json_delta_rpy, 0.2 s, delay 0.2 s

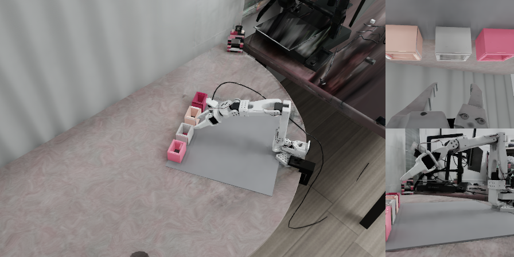R 321 44 110, 81 7 -59, -8 100 1, 40. Camera 63 832 1040, 22 -61 -76, -94 -33 0

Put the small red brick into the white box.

{"done": true}
